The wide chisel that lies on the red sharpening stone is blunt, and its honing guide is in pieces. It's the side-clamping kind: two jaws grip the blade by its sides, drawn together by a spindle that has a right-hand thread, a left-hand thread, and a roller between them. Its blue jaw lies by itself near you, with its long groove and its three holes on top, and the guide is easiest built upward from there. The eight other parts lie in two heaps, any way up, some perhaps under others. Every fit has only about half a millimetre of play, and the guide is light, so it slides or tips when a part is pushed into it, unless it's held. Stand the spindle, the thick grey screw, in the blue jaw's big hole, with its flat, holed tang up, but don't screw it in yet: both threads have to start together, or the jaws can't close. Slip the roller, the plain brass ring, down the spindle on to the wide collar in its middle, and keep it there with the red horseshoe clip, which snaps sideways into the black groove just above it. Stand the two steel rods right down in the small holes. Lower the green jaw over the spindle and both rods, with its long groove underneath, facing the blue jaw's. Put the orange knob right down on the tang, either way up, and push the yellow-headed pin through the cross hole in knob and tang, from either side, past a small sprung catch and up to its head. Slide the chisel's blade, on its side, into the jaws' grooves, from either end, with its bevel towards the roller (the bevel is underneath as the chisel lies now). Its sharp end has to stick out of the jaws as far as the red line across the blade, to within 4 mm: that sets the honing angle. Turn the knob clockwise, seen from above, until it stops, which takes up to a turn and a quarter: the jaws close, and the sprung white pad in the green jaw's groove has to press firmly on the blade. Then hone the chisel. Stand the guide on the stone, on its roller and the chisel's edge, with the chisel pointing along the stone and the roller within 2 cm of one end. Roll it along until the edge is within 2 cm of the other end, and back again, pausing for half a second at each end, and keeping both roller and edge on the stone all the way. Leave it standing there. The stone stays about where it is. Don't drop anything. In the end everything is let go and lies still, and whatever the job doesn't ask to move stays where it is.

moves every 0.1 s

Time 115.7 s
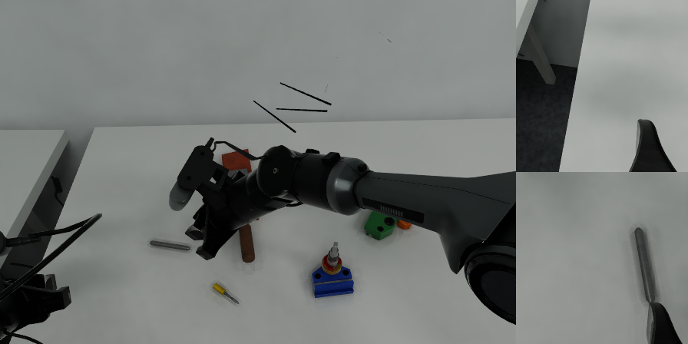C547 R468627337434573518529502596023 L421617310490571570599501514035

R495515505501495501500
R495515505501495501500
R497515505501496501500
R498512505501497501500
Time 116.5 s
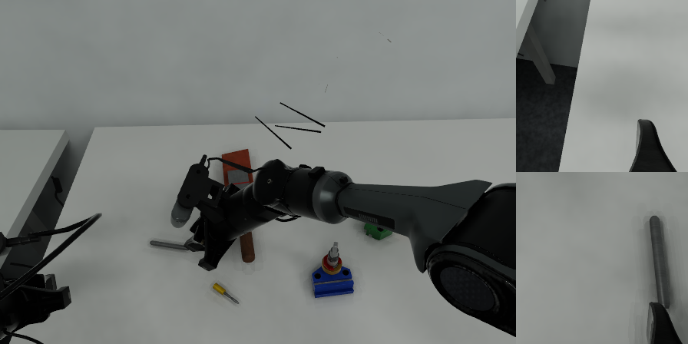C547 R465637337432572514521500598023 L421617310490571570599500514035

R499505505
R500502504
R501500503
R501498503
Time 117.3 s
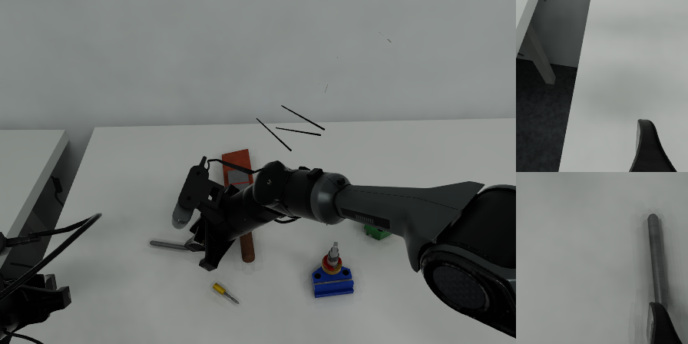C547 R465638338432572514520500598023 L421617310490571570599500514035

hold
hold
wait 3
R493502499
R488504499
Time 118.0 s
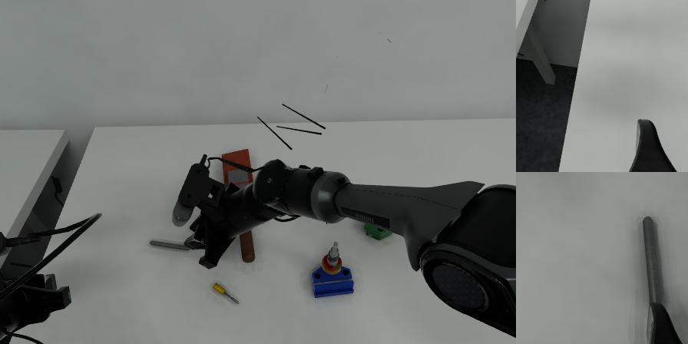C547 R465638339431571515521500598023 L421617310490571570599500514035

R485506497
R485507494
R489507493
R492508495
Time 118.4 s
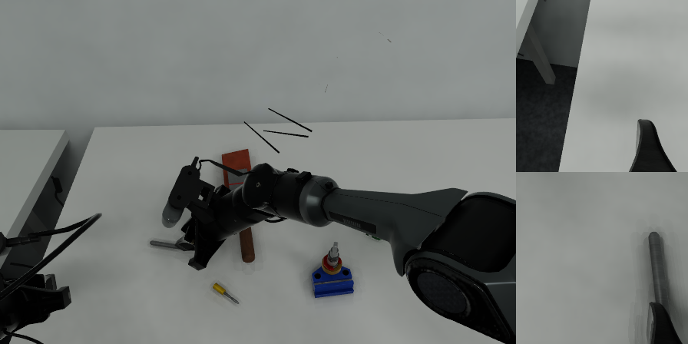C547 R461639339431571515521501598023 L421617310490571570599500514035

R494509496
R494510497
R494511497501499500500
R494510497
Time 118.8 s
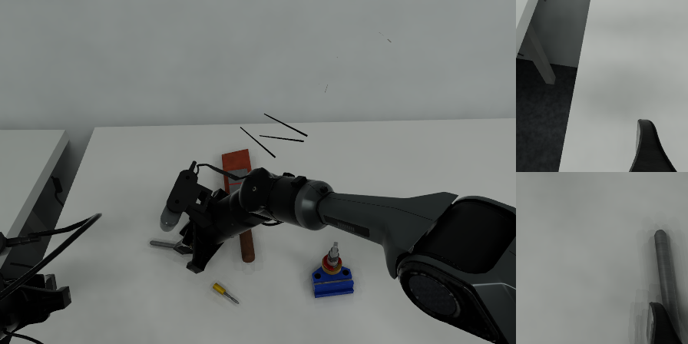C547 R460642339431571514521501598023 L421617310490571570599501514035

R495507498
R496504498
R497502498
R497501498
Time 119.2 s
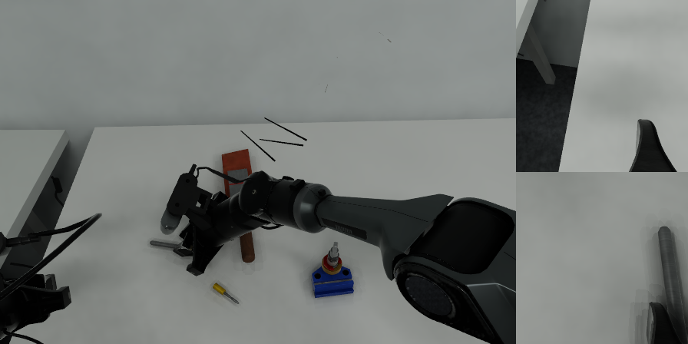C547 R460643339431571514521501598023 L421617310490571570599501514035

R497501498
R497501498
R498501498
R499501498
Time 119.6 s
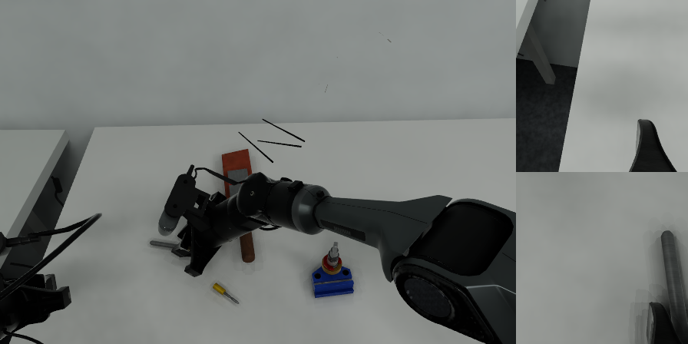C547 R459643338431571515521500598023 L421617310490571570599501514035

hold
hold
hold
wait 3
R500501500499500500477
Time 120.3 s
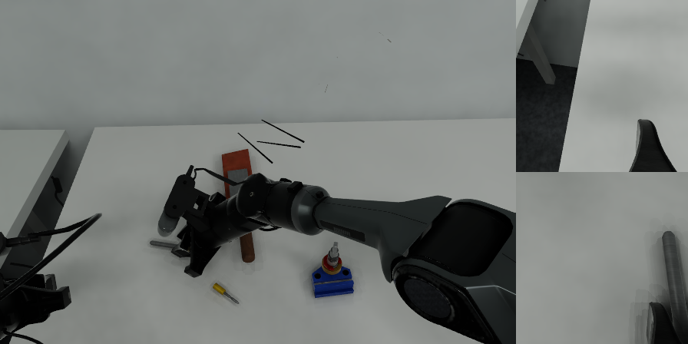C547 R459643338431571515521500598016 L421617310490571570599501514035

R500501500499500500477
R500501500500500500491
R500500500500500500495
R500500500500500500495
R500501500500500500495
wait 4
R501484499500499499495
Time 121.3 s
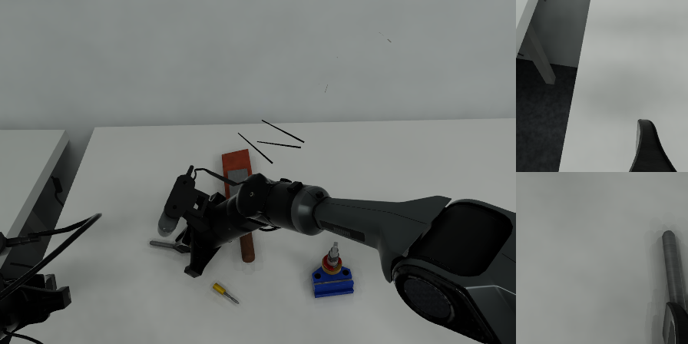C547 R459643338431571515521500598006 L421617310490571570599501514035

R502469499
R509449496503495493495
R514432495508491490495
R519433495511488486495
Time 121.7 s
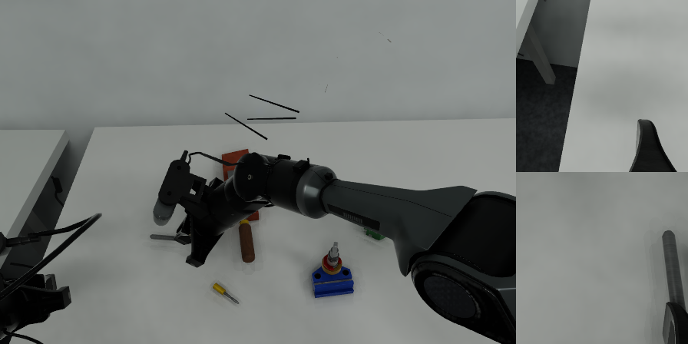C547 R462631337436576512514496599006 L421617310490571570599501514035

R522444493512487484495
R525461492512488482495
R527474492512488481495
R527481493512488481495
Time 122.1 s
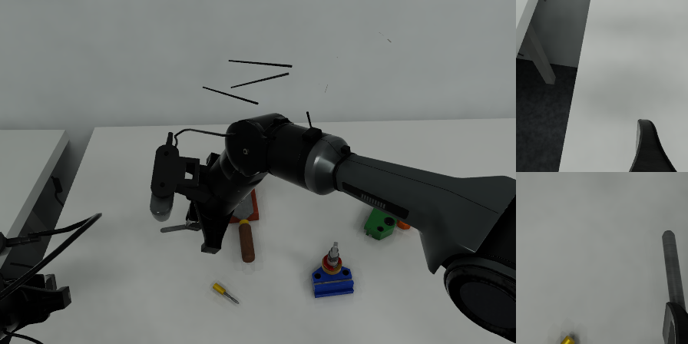C547 R470621334451586512497484599006 L421617310490571570599501514035

R528484495512488481495
R527486496512488481495
R527487496512488481495
R527489495512487481495
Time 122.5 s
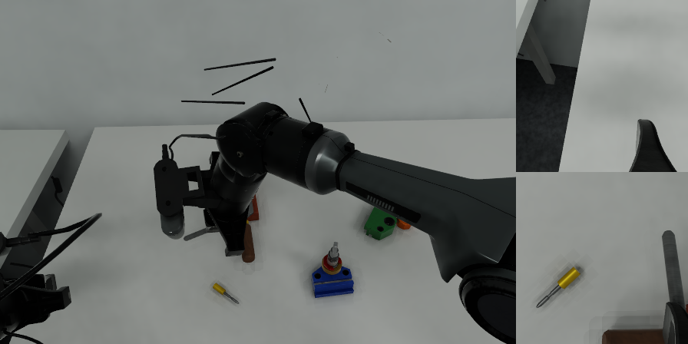C547 R478619332468593516479477595006 L421617310490571570599501514035

R527491495513487481495
R528493494512487481495
R528493494512487481495
R529493494512487481495
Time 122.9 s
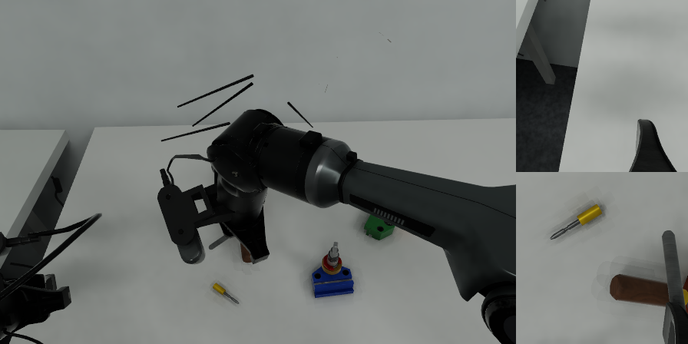C547 R486619329484596523460473587006 L421617310490571570599501514035

R529493495512487481495
R529492495512487481495
R529493495512487480495
R528492495512488480495
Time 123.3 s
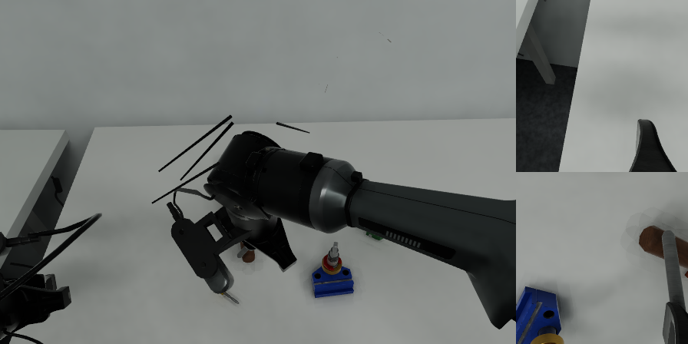C547 R494619326500595532441474577006 L421617310490571570599501514035

R528492496512488480495
R528492496512488481495
R528491496512487481496
R529492496512487481496
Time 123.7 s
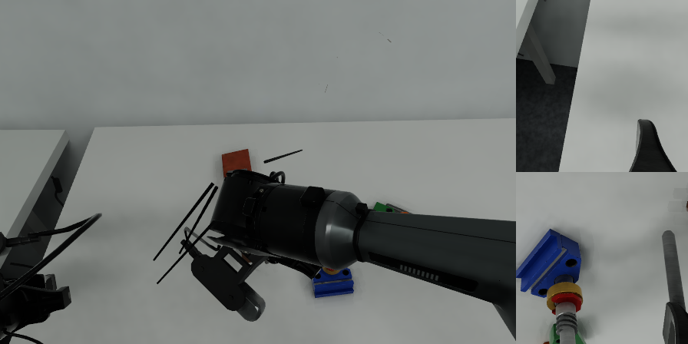C547 R502619324514589543426480564005 L421617310490571570599501514035

R528493496512487481496
R527497497512488481496
R523499498512489483496
R518498499510491488496
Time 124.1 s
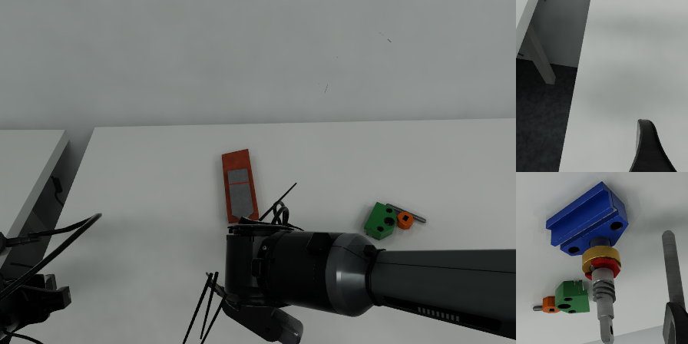C547 R510621322524580554414492551005 L421617310490571570599501514035

R513498500508493491496
R509498501507495494496
R507498501506495495496
R506499501506496496496
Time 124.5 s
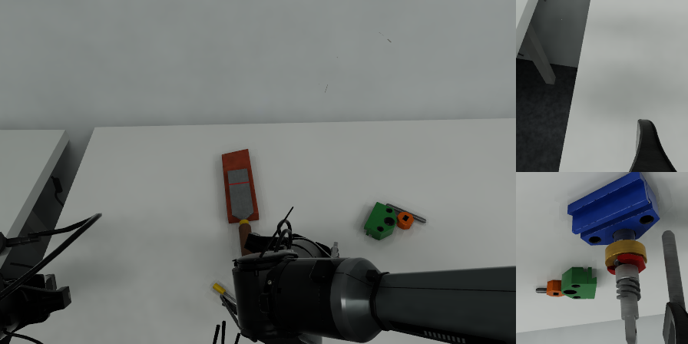C547 R513622321528576559411497545005 L421617310490571570599501514035

R506499501506496496496
R506498502506496496496
R505499501505496496496
R503497502504497498496
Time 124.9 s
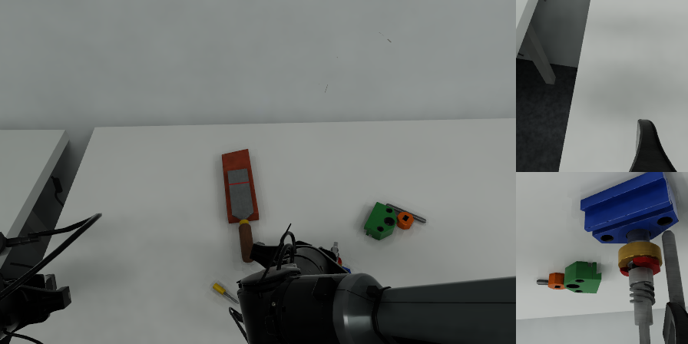C547 R515624320529572563409500542005 L421617310490571570599501514035

R501496502503498499496
R500495503
R500495503
R500495502
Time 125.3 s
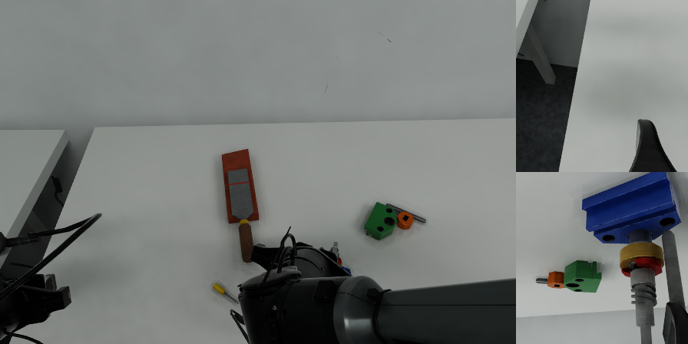C547 R515624320529572564409501541005 L421617310490571570599501514035

R500495502
R500495502
R501496501
R501497501
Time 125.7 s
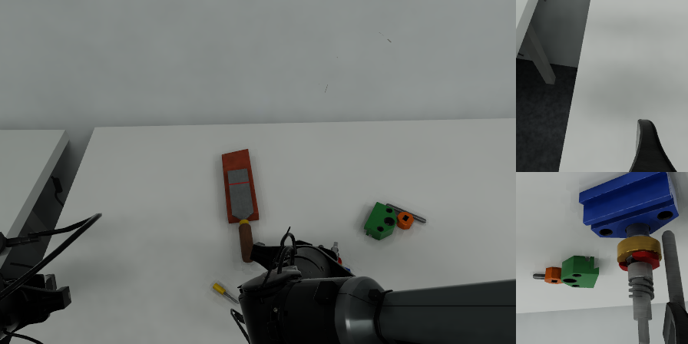C547 R515623321528571565408500540005 L421617310490571570599501514035

hold
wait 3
R501503500
R500506500
R500508500
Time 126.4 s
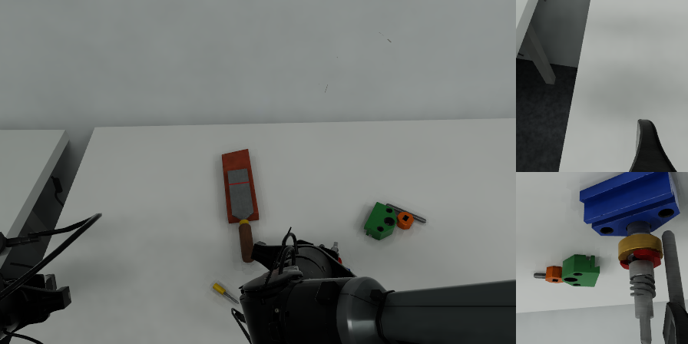C547 R516623321528570565409499541005 L421617310490571570599501514035

R499511500
R499510500
R499509500
R500507500
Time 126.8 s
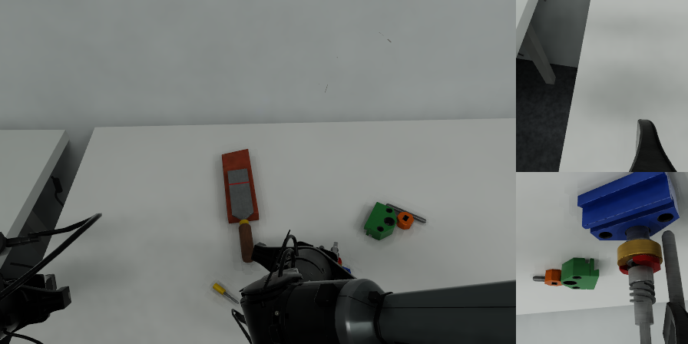C547 R515624321528570566409498541005 L421617310490571570599501514035

R500506500
R500506499
R500505500
R500504500
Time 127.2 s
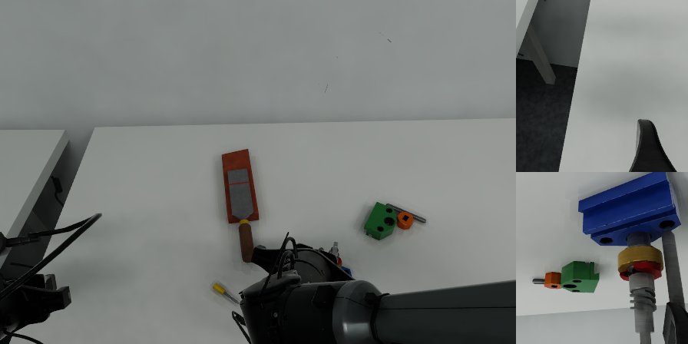C547 R515625321528570565408499540005 L421617310490571570599501514035

hold
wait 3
R501500501
R502501501
R501501501
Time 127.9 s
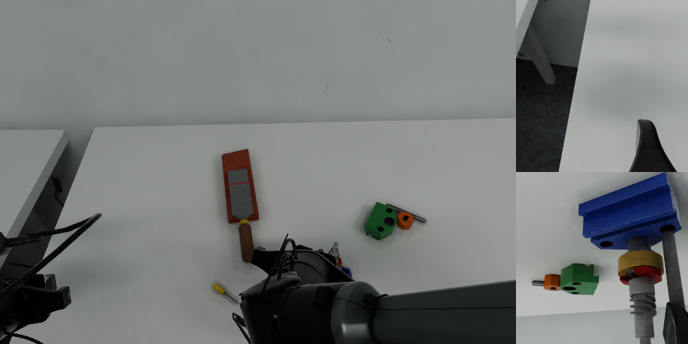C547 R515626321528570565408500540005 L421617310490571570599501514035

hold
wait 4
R501503501
R501505501
R501507500
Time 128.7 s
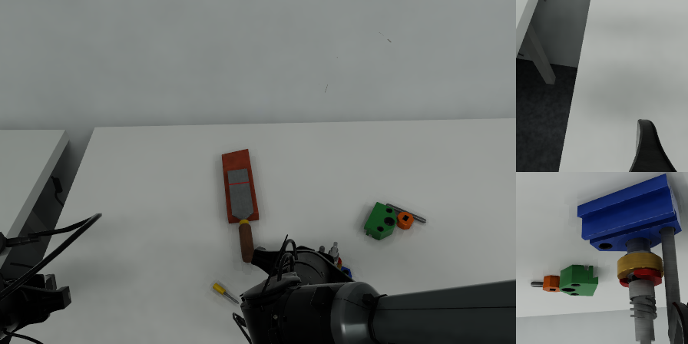C547 R515627321528570565408499540000 L421617310490571570599501514035

R501509500
R501509500
R500510500
R501507500
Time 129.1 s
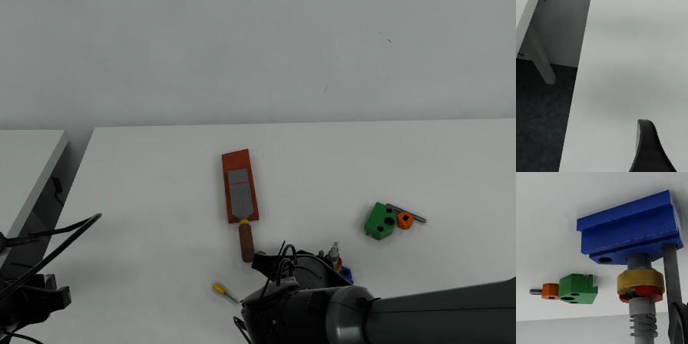C547 R515629321528570565408499540000 L421617310490571570599501514035

R501507500
R501508500
R501507501
R501504500
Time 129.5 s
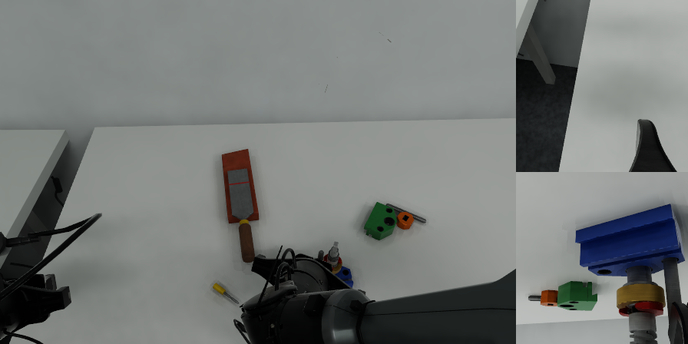C547 R515631321528570565408499540000 L421617310490571570599501514035

R502502500
R502501500
R502501500
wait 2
R501500500500501500525
R501500500500501500525
R501500500500501500518
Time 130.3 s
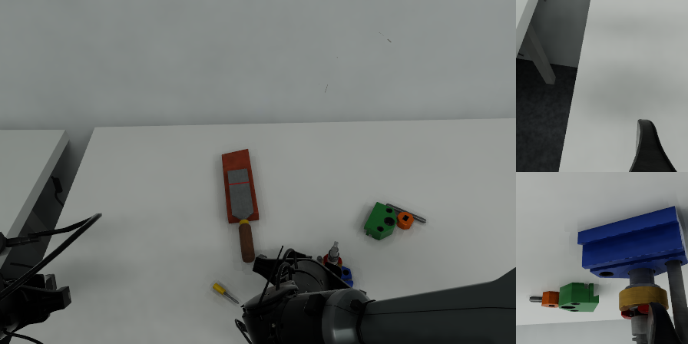C547 R516632321528570565408499540024 L421617310490571570599501514035

hold
hold
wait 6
R497486494 L513502501501508504500
R495472489500501502500 L526503502501515507500
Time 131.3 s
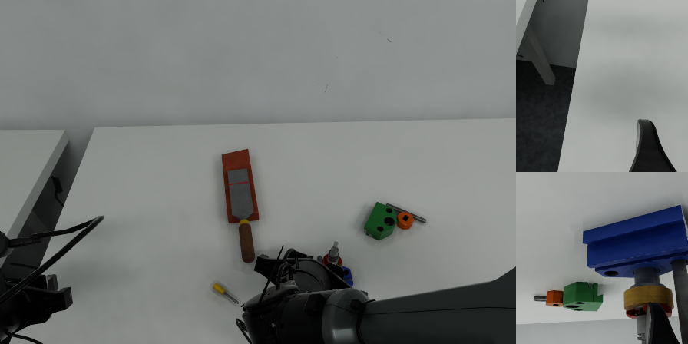C547 R516631320530570565409500542025 L422617310491571570599502511035

R495473491 L523503502501513507500
R501467495499504509500 L525503502502514507500
R510465500497509514500 L529503503503517508500
R516464501496512518500 L536503504503520508487
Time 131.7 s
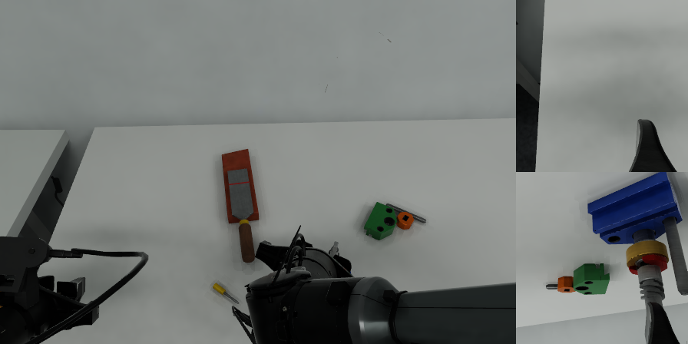C547 R517621319527574561413492548025 L432618311498569573599510493032

R520468503496514520500 L539504504504521508486
R519476503496514520500 L541506504504522507492
R518483502495513521500 L542507503504523507500
R517490502495512521500 L544507504504523505500
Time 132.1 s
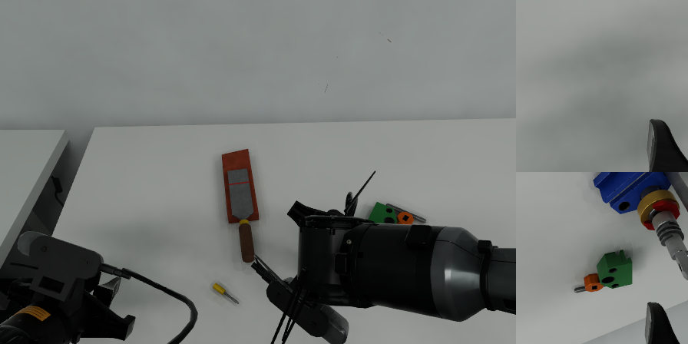C547 R525613320521582554425478563025 L445619312511566574593519469022

R516493502495512522500 L545506504504523504500
R509496501497508516500 L533504503503516502500
R508496501498508516500 L534504502503515501500
R509496501498509517500 L538504503503516500500
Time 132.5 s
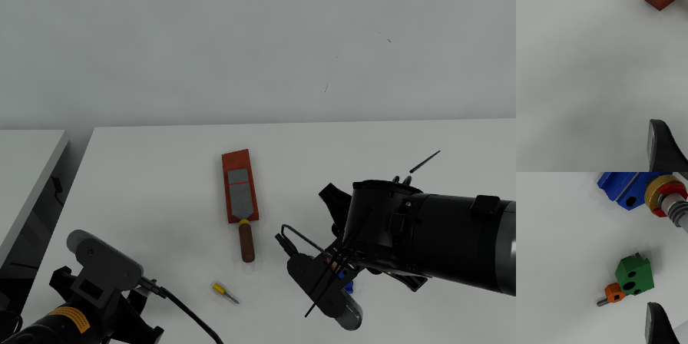C547 R530613320514587547438470573025 L456621312524564573584523452022

R508496502498508515500 L533504503503514500500
R508495502498509515500 L537502505504515498500
R509495502498509516500 L542501506504516497500
R509495502499508515500 L540500506503515496500
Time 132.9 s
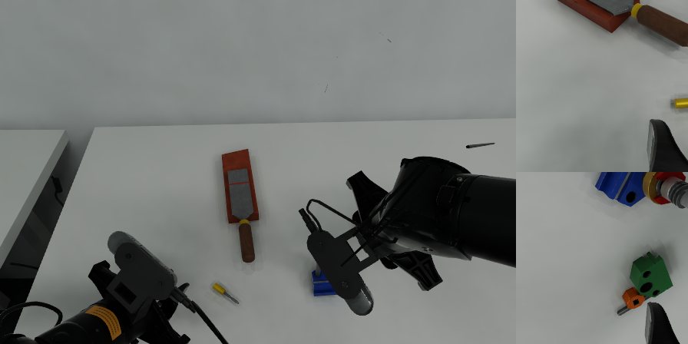C547 R534612320506590543453465581025 L467623313536562569575524439022

R509495502499508516500 L542500506503516495500
R509495503498508516500 L544501505502516494500
R508495503499507515500 L542501504502515494500
R508494503499508516500 L544501504501516493500
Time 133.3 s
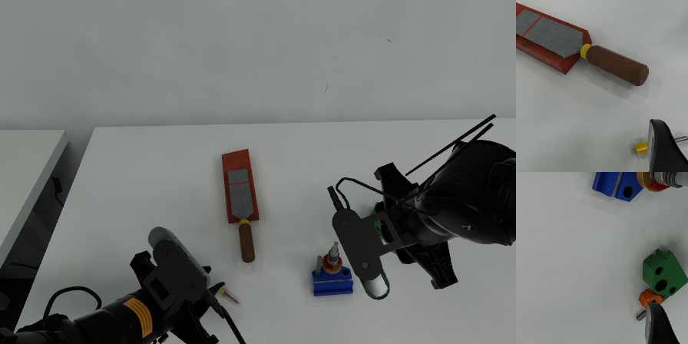C547 R539612321498592539467462587025 L480625314550559563565522427022

R509494503499509517500 L546502504501516492500
R508493504500508515500 L542501503500515492500
R508493504500508516500 L544501503500515491500
R509493504499509517500 L546502503499516490500
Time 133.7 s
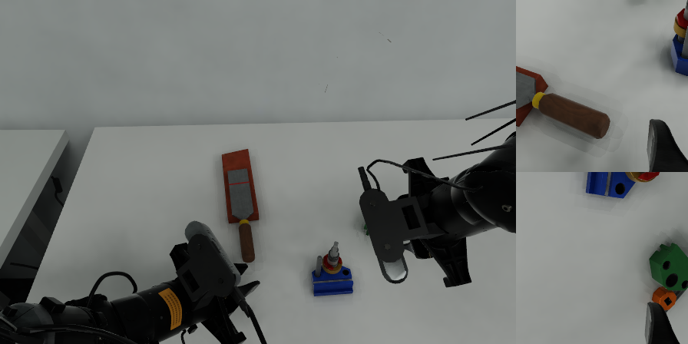C547 R543612321488592537483462591025 L492626315564555553554516418022

R508493504500508515500 L540502502498514491500
R509493505500509516500 L541501501498515490500
R511492506500510517500 L543502501497516489500
R509492505501508514500 L536501501497513491500
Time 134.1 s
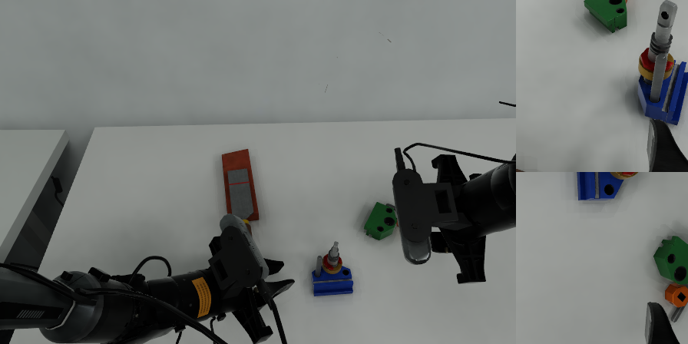C547 R547611321477591535500464593025 L505628316577549541542509410022

R510492505501509515500 L523500499498508494500
R512492506500511517500 L511499499499504497500
R516492507499513520500 L506499500
R517491507499514521500 L505499500
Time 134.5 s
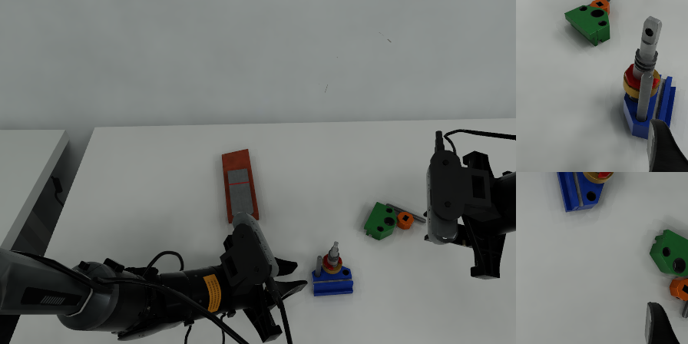C547 R552610323465587536519469593025 L508628316580548536538507408022

R517492505498514521500 L504499501
R516492503498514520500 L504499501
R517493503498514520500 L503499500
R517493504498514520500 L502499500
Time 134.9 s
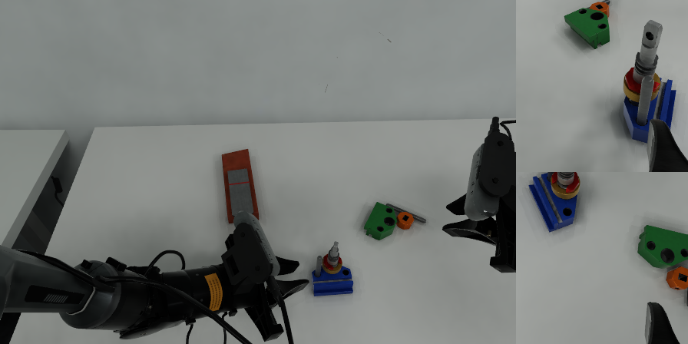C547 R558609324454579540541480589025 L509628316581547536537507407022

R516493504498513519500
R514495503498511517500
R512497503498509514500
R507499502498506509500
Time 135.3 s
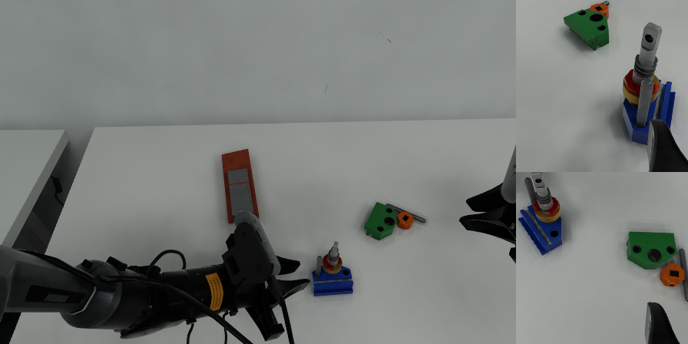C547 R563607325446571544555491583025 L509628316581547536537506407022

R506499501499505508500
R506500501499505507500
R508500501499506508500
R508499502498506509500
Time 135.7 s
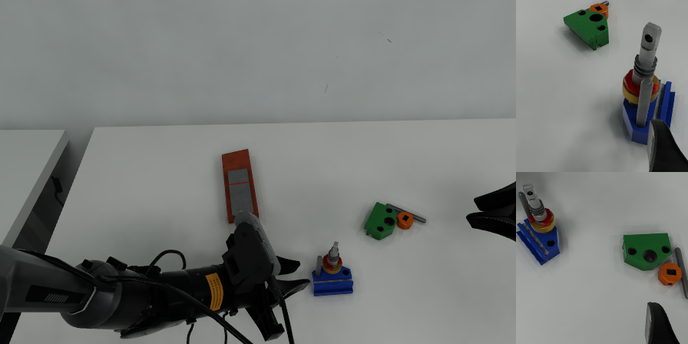C547 R565607326443568546561497579025 L509628316581547536537506407022

R507499502498506508500
R504499501499504506500
R502500501500502503500
hold
